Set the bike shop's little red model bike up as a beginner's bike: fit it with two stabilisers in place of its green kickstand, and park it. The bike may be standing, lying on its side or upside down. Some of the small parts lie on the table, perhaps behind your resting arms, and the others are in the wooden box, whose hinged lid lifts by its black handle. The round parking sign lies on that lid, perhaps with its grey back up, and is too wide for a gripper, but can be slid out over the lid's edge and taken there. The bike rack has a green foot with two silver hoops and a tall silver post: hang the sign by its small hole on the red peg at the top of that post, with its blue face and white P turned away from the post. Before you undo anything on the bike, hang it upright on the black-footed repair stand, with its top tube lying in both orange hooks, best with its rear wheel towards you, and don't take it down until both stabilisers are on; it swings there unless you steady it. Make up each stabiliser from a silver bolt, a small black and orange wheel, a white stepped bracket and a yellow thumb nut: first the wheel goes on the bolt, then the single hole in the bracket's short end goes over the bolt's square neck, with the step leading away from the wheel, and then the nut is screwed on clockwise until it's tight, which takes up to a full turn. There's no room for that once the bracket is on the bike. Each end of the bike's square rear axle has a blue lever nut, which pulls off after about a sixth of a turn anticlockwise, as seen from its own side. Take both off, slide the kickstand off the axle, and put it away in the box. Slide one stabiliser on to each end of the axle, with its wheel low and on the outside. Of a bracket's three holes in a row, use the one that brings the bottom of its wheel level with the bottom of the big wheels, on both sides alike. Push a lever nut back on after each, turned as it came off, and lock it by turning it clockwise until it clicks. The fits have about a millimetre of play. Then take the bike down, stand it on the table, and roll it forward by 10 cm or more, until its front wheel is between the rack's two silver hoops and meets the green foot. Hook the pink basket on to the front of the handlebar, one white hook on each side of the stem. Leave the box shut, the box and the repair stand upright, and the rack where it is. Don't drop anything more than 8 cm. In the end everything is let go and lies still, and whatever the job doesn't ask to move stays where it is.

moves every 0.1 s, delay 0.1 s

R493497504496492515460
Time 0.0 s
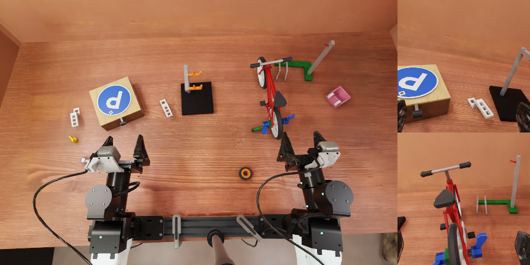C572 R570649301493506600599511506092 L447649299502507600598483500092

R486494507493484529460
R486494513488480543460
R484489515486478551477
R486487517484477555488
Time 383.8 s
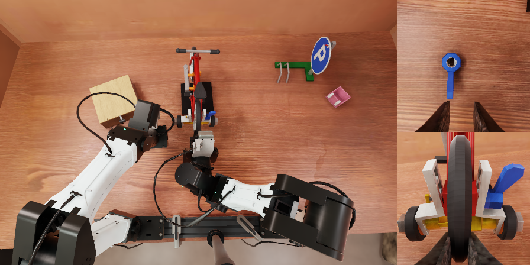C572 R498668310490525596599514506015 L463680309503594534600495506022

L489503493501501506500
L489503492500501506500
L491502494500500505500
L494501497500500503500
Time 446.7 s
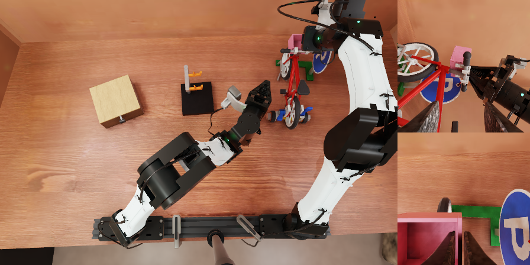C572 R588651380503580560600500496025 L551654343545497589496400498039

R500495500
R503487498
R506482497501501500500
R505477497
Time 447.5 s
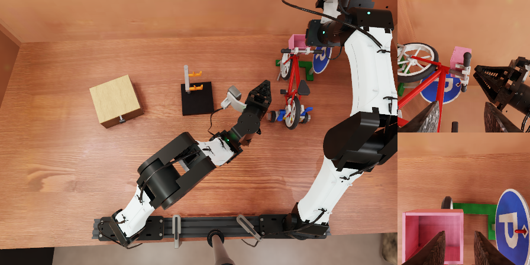C572 R588642378503581559600500496026 L551654343545497589496400498039

R501466487502499500500
R501466487
R502465492505499499500
R502477493504500500500
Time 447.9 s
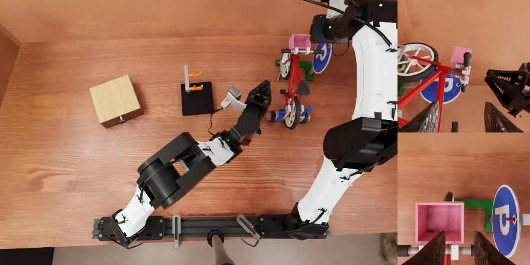C572 R588635375502581559600500496026 L551654343545497589496400498039

R502483494
R502484494
R502484494
R502484494
R502484494
R502484494
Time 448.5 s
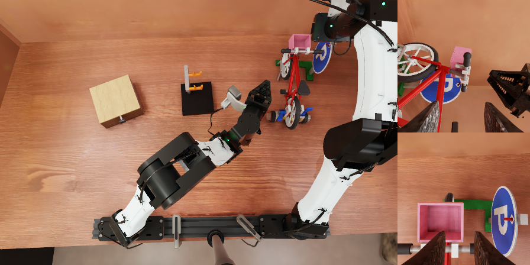C572 R588635375503581559600500496026 L551654343545497589496400498039

R501486495
R499492496
R498499499
R499504500
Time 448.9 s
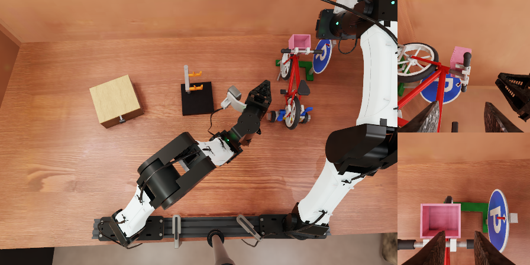C572 R588630373503579562600500495026 L551654343545497589496400498039

R499506500
R500505501
R500505501
R500505501
R500505501
R500505501
R500505501
R500505501
R500505501
R500505501
R500505500
R500505500
R500505500
R500504500
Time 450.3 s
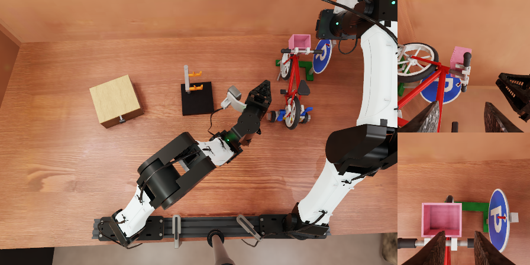C572 R588630373502579561600500496026 L551654343545497589496400498039

R500503501
R500502501
R500502501
R500503501
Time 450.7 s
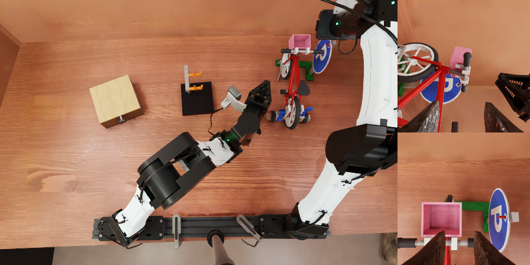C572 R588630373502579561600500496026 L551654343545497589496400498039

done
